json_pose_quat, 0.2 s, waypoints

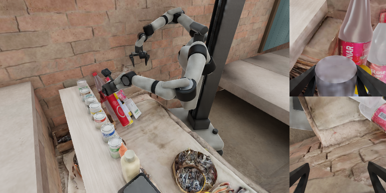R 323 -148 341, -4 8 -100, 98 17 -3, 87. L 548 67 275, 60 -56 -57, -69 -73 0, 53. Camera 393 884 770, -8 -82 -56, -99 10 0
{"right": {"position": [0.323, -0.148, 0.341], "rotation": [0.040, -0.643, -0.765, -0.016], "gripper": 0.087}, "left": {"position": [0.548, 0.067, 0.275], "rotation": [0.171, 0.823, -0.328, 0.431], "gripper": 0.053}}

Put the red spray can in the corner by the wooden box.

{"right": {"gripper": 0.089}, "left": {"position": [0.559, 0.054, 0.268], "rotation": [0.166, 0.821, -0.329, 0.435], "gripper": 0.013}}
